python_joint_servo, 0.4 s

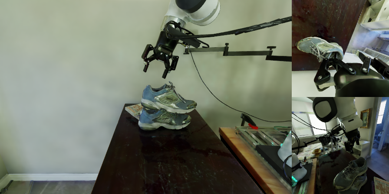R joints -8 -12 -17 -141 17 144 29, 488 -197 276, 33 9 -94, 86 38 34, 88. Camera 483 389 384, 6 -94 -33, -100 -7 1
arm.servo_j([-0.146, -0.206, -0.301, -2.458, 0.293, 2.520, 0.504])
arm.gripper.move(0.088)

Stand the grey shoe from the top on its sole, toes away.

arm.servo_j([-0.221, -0.130, -0.283, -2.431, 0.268, 2.616, 0.891])
